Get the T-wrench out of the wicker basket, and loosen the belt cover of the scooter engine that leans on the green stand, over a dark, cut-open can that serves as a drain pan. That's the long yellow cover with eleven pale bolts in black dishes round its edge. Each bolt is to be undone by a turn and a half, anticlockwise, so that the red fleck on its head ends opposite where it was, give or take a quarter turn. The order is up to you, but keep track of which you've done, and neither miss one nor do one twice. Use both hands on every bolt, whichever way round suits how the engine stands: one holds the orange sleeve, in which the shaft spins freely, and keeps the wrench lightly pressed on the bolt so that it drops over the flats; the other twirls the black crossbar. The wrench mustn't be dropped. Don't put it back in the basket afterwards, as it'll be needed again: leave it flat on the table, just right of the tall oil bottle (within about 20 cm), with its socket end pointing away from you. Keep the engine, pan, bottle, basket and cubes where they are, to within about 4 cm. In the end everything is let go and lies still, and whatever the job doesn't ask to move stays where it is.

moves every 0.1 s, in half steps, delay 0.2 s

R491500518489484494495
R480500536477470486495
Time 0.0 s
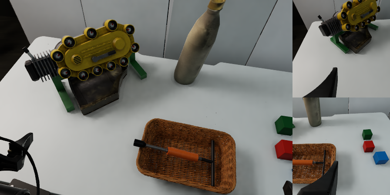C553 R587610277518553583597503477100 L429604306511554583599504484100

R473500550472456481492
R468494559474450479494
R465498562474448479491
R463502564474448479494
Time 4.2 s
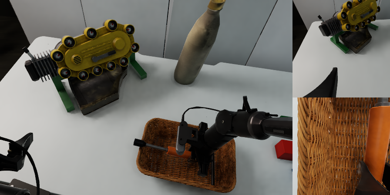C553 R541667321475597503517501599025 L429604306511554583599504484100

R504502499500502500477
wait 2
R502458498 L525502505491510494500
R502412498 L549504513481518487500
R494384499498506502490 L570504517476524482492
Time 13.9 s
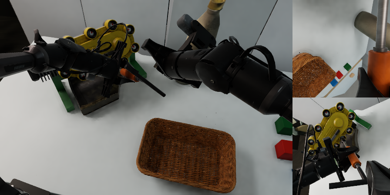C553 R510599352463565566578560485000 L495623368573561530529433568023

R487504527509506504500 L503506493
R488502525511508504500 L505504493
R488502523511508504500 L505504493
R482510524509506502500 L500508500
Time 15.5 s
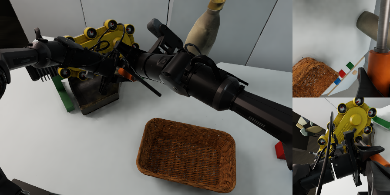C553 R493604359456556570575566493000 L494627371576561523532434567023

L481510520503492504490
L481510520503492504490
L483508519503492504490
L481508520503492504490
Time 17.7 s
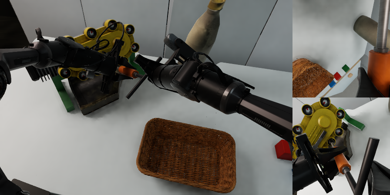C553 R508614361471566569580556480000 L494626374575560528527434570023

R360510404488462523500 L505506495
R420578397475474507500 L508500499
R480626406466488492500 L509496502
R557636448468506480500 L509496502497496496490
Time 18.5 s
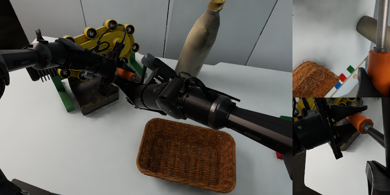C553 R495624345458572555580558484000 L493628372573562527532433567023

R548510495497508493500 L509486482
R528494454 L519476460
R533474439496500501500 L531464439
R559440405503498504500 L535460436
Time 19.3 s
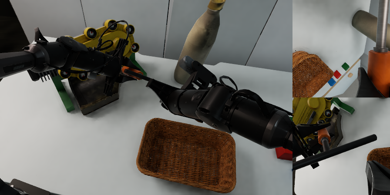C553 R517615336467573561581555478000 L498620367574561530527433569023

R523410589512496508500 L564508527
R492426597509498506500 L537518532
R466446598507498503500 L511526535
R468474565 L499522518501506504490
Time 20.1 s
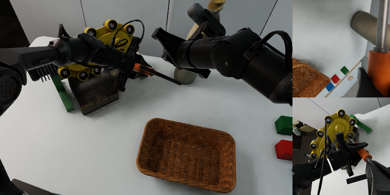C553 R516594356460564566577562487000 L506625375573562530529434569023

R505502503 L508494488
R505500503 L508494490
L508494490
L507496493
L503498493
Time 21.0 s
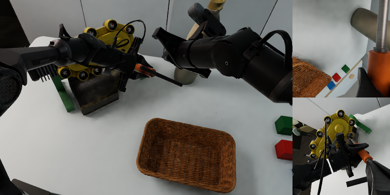C553 R516595356460564566577562487000 L507625374573562528530433568023

R487514519 L495504505500502498490
R484518525502500502500 L493506507
R483516528 L492506510
R483510528509502504500 L492508512
R484506525511502506500 L494508509
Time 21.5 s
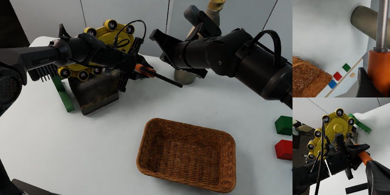C553 R515598358461565565578561486000 L507624374574561527532433567023

R486504523513502506500 L495510507
R488508521513502504500 L495510507
R486516525511502504500 L492514514
R481520528509500504500 L489516518
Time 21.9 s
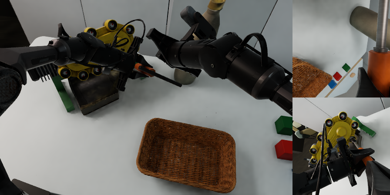C553 R512599362460560569576564488000 L507624374574561527532432567023

R469520520507496503500 L488516521
R459516510503494504500 L486514521
R457508496501492504500 L486516523
R452500485501490506500 L484518523
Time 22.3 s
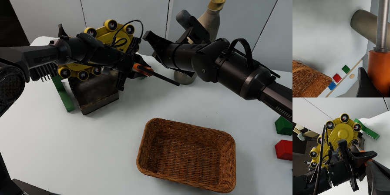C553 R510603366459558571574566490000 L505627377574561527531433568023

R464494484501492506500 L489514516
R476492490503494504500 L490512512
R487494494 L492514512
R489494496 L492514510
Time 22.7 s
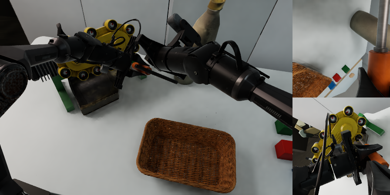C553 R505605365456558569574567491000 L504627378575560526531433567023

R489494496 L492514510
R489494496 L492514510
R491494498 L492512510
R496496499 L492512510
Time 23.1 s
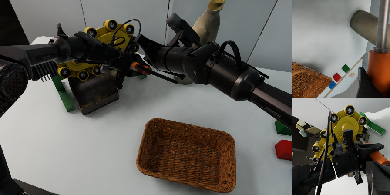C553 R504604365455557569573567492000 L505627378576560525531433567023

L490510510
L489510508
L491508508
L491508508
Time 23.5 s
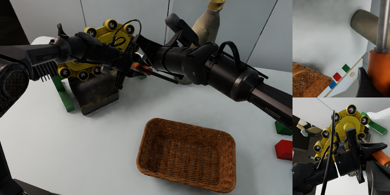C553 R503604365454556569573568493000 L505628378576560525531433567023

L493502505
L493502505
L493502505
L495502505
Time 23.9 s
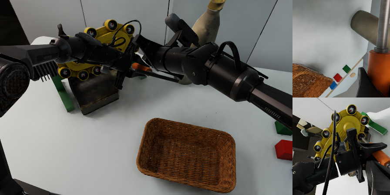C553 R503604365454556569573568493000 L505628379576560525532433567023

L495502505
L495502505
L494502503
L494502503
L494502503
L494502503
L494502503
L496502503
L496502503
L496502503
L496502503
R476524468490492502500 L498498502
R454548438482484501500 L500494502
R464584419473484497500 L500494502
R488608417468490490500 L500494502
R547618444468504482500 L502494498
R589626467471516475500 L503490495
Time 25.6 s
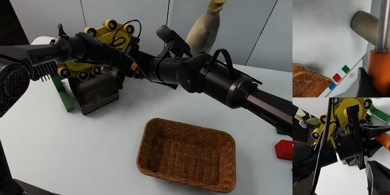C553 R498611357450562561574567493000 L505628379575561525531433567023

R627590515483526473500 L503490495
R651552555497532472500 L503492495
R630484585513532481500 L501490496
R601432603527528491500 L499492494
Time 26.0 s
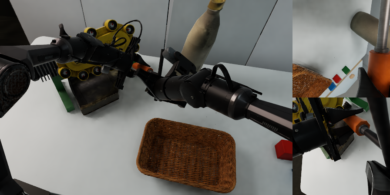C553 R508624353460572557580558483000 L505628379575561526531433568023

R529390588532514506500 L499494492
R471362573536502520500 L498498488502508502490
R412388519523486526500 L500500488503510504490
R372424471511472528500 L502500489503508504490
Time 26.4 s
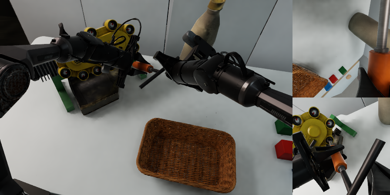C553 R520616366471567568580556480000 L505627380575560528527434570023

R366492426492466522500 L506502491503506504490
R379546399478468514500 L507500495
R445602403467482500500 L510496498
R504640412461494487500 L510496500
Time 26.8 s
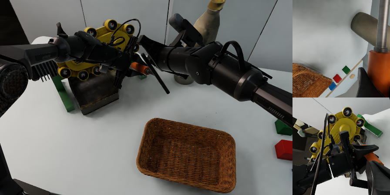C553 R504605363455558567575566493000 L504628379574562526532434568023

R571634454467510478500 L508494500
R617618492474522472500 L508492500
R634556544493530475500 L506492501
R647512580508534476500 L504492499
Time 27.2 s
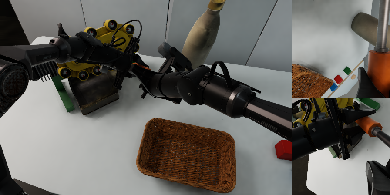C553 R503621352455569556578561487000 L504628379574562526533433567023

R599510540501522484500 L506486491
R547518489493508493500 L510486480
R528500454492502500500 L522474457502506500490
R534480434 L535462438502506500490
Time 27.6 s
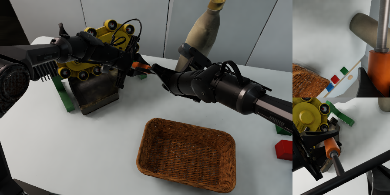C553 R519625358470573561582552478000 L505628380574561527529434569023

R559446403499500504500 L540454433
R579422377503498506500 L545452437500506498490
R563396445512496512500 L556454471500508500490
R537378526517494517500 L564454502500510500490
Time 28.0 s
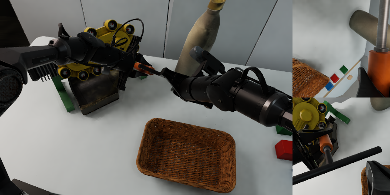C553 R526619347468573561582554478000 L507624375573561529528434569023

R519376588519496515500 L569450530502510500490
R510374606517496513500 L570454538502510500490
R483410605510498508500 L547480532500512500490
R458442602503498506500 L521502525498512502490
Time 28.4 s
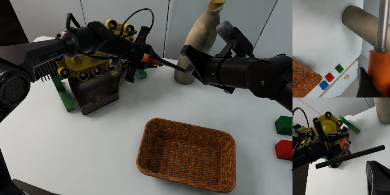C553 R531600349461563567577562486000 L513618379573561530527433569023

R463480564 L511508506498510502490
R479504528 L509502494500510502490
R494514503494500499500 L514492485502510502490
R500512498 L517484483504510499490
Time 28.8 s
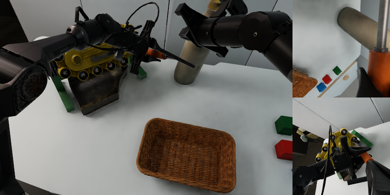C553 R526586367458556571575566492000 L516619387573562528528435570023

R502508498 L519484480504510499490
R500506500 L519486480504510499490
R500504500 L515486485502508500490
L514486485502506500490
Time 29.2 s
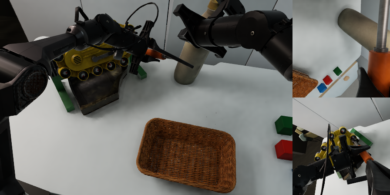C553 R526587367458558570575566491000 L516619387573562528529434570023

L510488490
L505494495
L500496498
L498496500
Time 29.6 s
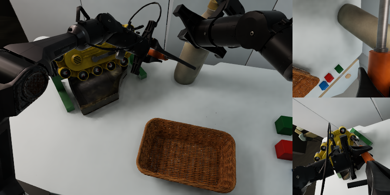C553 R526587367458558570575566490000 L517618385574562526531434569023

hold
hold
hold
hold
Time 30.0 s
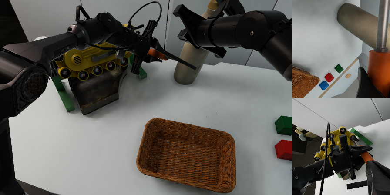C553 R526587367458558570575566490000 L518618385574562526531434568023

R494508509 L495504507
R486516521 L490508514500496502490
R483518528502500502500 L489508516
R482514532505500503500 L489510516
R485506529509502506500 L492510514
R484500525513502506500 L492512512
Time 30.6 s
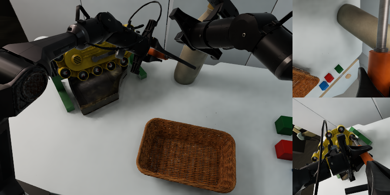C553 R524591370458560569575565489000 L517617385574562526531434568023

R484500523514502508500 L494512509
R484504521511500506500 L496512509
R482512526509500506500 L490516514
R479518530509500506500 L488520521
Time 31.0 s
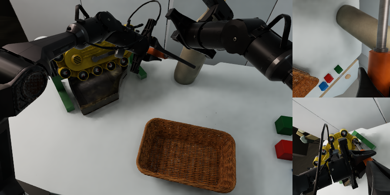C553 R523592373458555572574567492000 L517617386574562527531433568023

R468516522507498507500 L484522523
R459512512503494506500 L484520525
R459508498499492506500 L486520525
R461500489499492506500 L484520525
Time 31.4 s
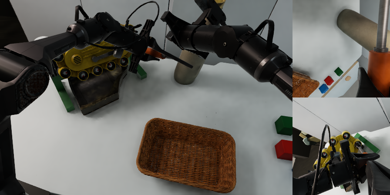C553 R519596378456551574573569495000 L515619388573562528531434568023

R474492491501494506500 L486518521
R485490495 L488514514
R494492499 L492512512
R498492502 L492512512
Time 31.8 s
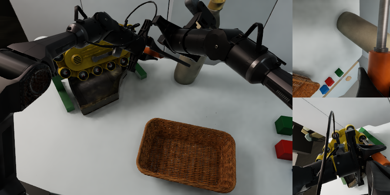C553 R514598376453552571572570497000 L514621390574562527532433568023

R498492502 L492514512
R498492502 L492514512
R498494502 L492512512
R500496502 L494512509
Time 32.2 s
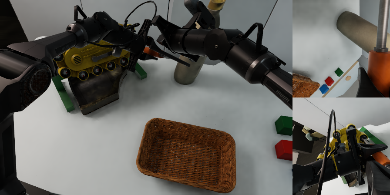C553 R513597376452551571571570497000 L514620390574562526531434568023

R500496502 L492512510
L491512508
L491510508
L491510508
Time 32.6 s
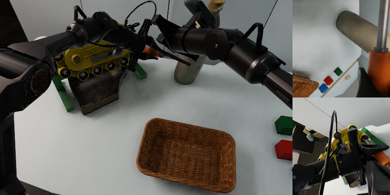C553 R513597376452550572571571498000 L514620390575561526531434568023

L491510508
L493508507
L493508507
L493508507
L493508507
L493508507
L491508508
L493508507
L493508507
L493508507
R476524468492492500500 L497502507
R454548438484484499500 L501496506
R462584420475482495500 L499496506
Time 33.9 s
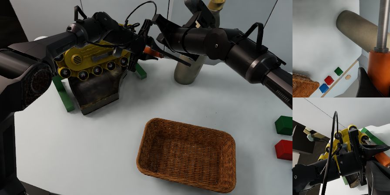C553 R513597376451550572570571498000 L515621390575561526531433568023

R482606414470486489500 L499498504
R537620438468500480500 L499496504
R580630460469512473500 L500494502500494502490
R618592510482522471500 L499494504500492502490
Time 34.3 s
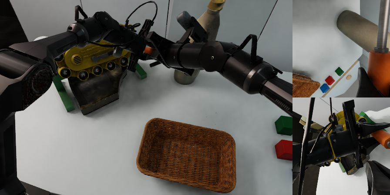C553 R510607367449558563572569495000 L515621390574562525532434568023

R644552550496530470500 L499492504500492502490
R624484585515528481500 L495490505500492500490
R593432605529526491500 L492492501
R519386588534510508500 L489492498501498504490
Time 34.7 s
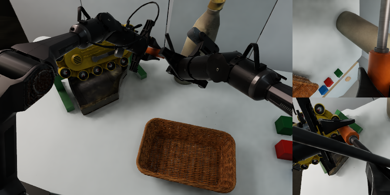C553 R524618367463568563579559482000 L516621391574562527531434568023

R460356569539500521500 L489496496503500507490
R403380512527482525500 L491498496503500507490
R360420461513468528500 L495500497503498506490
R362494418494464520500
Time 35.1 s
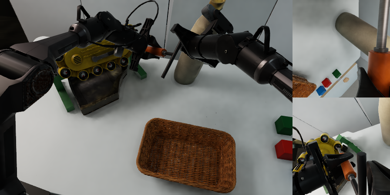C553 R529605380466559574577563485000 L515620391573563528530434569023

R382550392479466510500 L505500503502496502490
R452602399468480494500 L505498505502494500490
R512638412464494482500 L505496505502492500490
R576628459471510475500 L503494506500492498490
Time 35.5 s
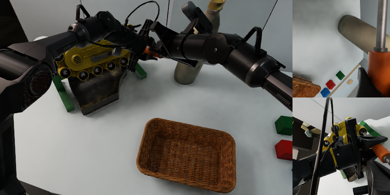C553 R512600373450554568571570497000 L514621390571565528533434568023

R618608502480522469500 L501494506
R630540555499528474500 L498494502
R633488589514532479500 L496494501
R586494547508518486500 L502490489
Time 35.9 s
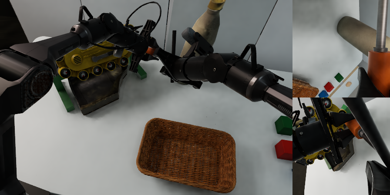C553 R519617365458567561577562485000 L515621391569565531531434568023

R540508495499506494500 L508486478
R524496455 L522476455500506502490
R529476436 L539462436500506502490
R539454424505494507500 L546456430500506500490
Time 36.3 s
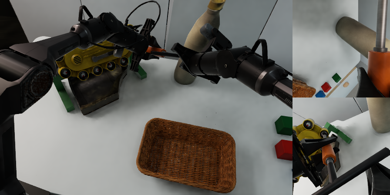C553 R532618371469569566580556478000 L515621391569564533529434569023

R547444416510488512500 L551450427497506496490
R546448422505494507500 L544460443499508496490
R540450433502500500500 L535472457499508496490
R495410485507498505500 L520454478502506491490
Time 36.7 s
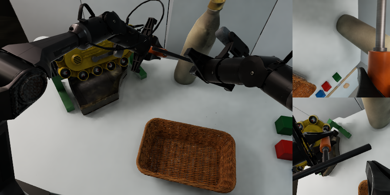C553 R538610358464566566578560483000 L516616387567566535529434569023

R457370529517494513500 L509432494506502487490
R426342563521492514500 L501412506509500482490
R412338574519494513500 L497396515512498479490
R411386578510496508500 L497426519509502482490
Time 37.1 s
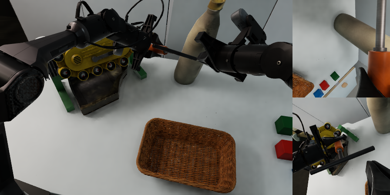C553 R537593359460558571575565489000 L515612388568564537526432569023

R414432581503496504500 L501462518506506487490
R443480555 L512482500500510492490
R470506526 L526494485499512496490
R491514504 L529496480500512498490
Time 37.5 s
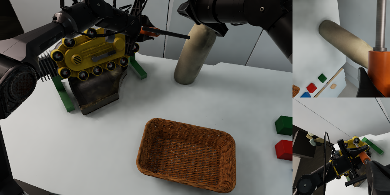C553 R523572373454549574571571497000 L510603395570556544517427566023

R498506498 L529496480500510498490
R497504496 L527496483500510498490
R497504496 L527494483500508498490
R498504498 L525496483500508498490
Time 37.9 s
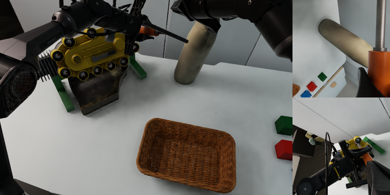C553 R521572375454550573571570496000 L510603395571556543517427566023

R500504498 L519496484500506498490
L517494485
L514494487
L508494490
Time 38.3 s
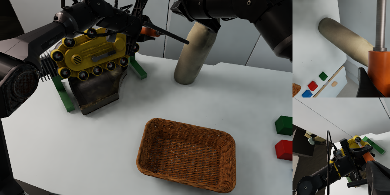C553 R520573375455551573571570496000 L511603395572556542518427565023

L503494495
L500494498
L498494500
L498494500
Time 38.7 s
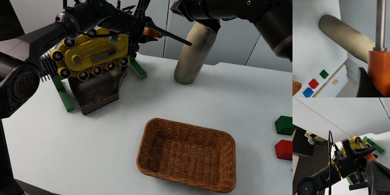C553 R520573375455551573572570495000 L513603394572556541519427566023

L498496500
L498496500
L498496500
L498496500
hold
